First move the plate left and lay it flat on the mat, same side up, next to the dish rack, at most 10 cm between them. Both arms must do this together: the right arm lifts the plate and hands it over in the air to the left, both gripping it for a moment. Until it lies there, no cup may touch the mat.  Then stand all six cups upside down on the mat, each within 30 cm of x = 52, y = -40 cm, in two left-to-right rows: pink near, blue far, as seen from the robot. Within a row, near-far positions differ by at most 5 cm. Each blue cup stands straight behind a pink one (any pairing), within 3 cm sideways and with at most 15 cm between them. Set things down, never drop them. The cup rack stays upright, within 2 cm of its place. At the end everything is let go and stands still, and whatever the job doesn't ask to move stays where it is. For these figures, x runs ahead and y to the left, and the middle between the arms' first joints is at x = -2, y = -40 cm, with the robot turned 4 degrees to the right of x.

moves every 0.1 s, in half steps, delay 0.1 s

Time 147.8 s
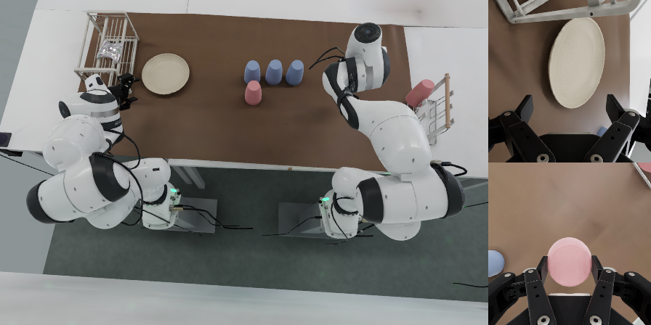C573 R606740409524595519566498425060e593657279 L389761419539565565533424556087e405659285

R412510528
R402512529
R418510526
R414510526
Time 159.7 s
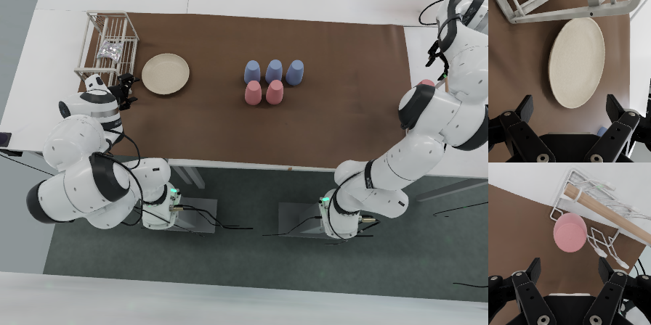C573 R691740416496597478527480406077e629661331 L389761419539565565533424556087e405659285

R522530502
R520530502
R520530500
R520532498500496500500
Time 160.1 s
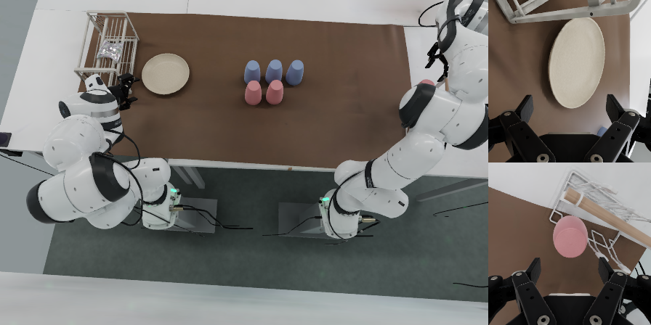C573 R692742416496597478527480406077e630662332 L389761419539565565533424556087e405659285

R518528498
R514522499
R512518499
R510516499500494500500
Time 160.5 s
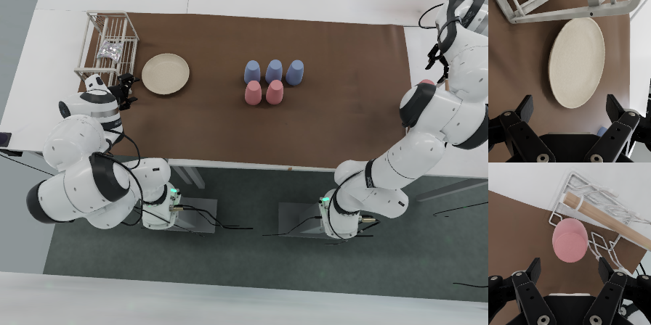C573 R693744416496597478526479406077e631662332 L389761419539565565533424556087e405659285

R510516499500494500500
R510516499500494500500
R508514499
R506510499
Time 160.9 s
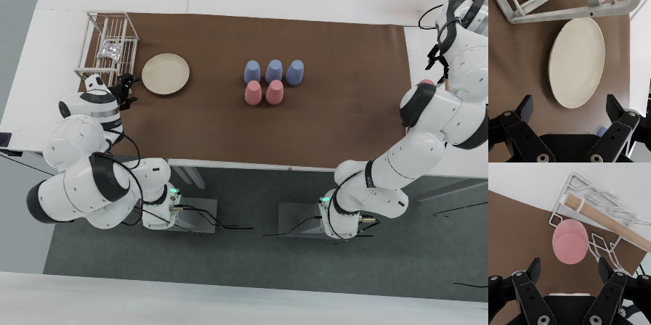C573 R694745416496597478527480406077e631663332 L389761419539565565533424556087e405659285

R504506500
hold
hold
hold
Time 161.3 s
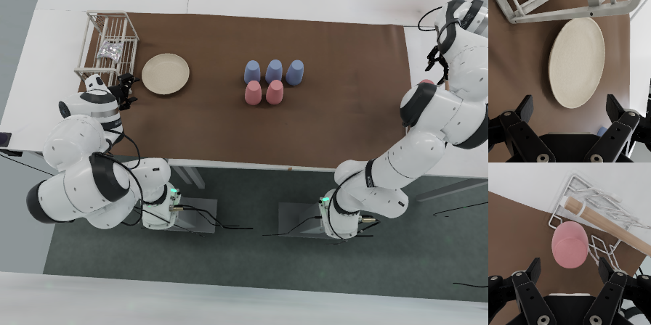C573 R695746416496597477529479406077e631663332 L389761419539565565533424556087e405659285

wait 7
R498516496
R495530494
R495532492
R495536488
R495534488
R497530488
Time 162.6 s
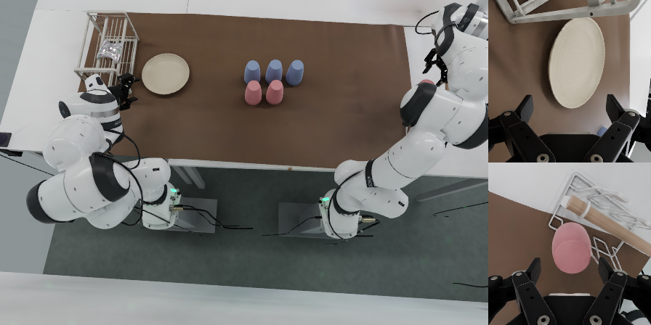C573 R694751415496597478529480406077e631663332 L389761419539565565533424556087e405659285

R497522490
R497518490
R497516490
R497518490
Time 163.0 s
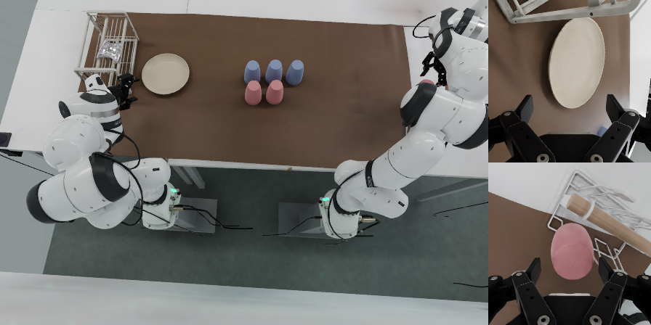C573 R694754415496597477529480407077e631663332 L389761419539565565533424556087e405659285

R499520490
R499520490
R499514490
R499508492
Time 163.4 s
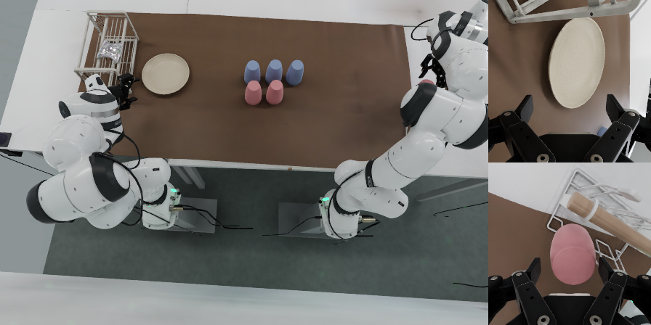C573 R694757414496597478529480407077e632663332 L389761419539565565533424556087e405659285

R499504492
R499502494
R499500494
R499500494
R499500494
R499500494
R498498496
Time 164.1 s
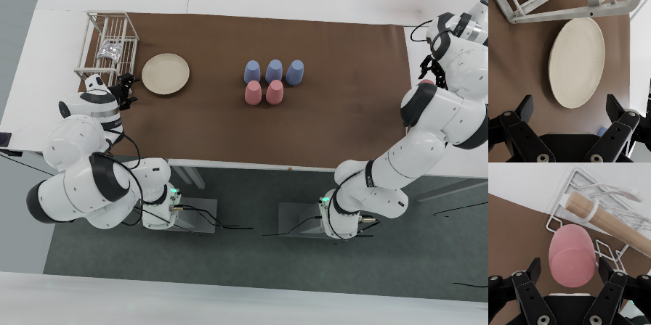C573 R694758413496597477529479407077e632663332 L389761419539565565533424556087e405659285

R498498498
R496496498
hold
hold
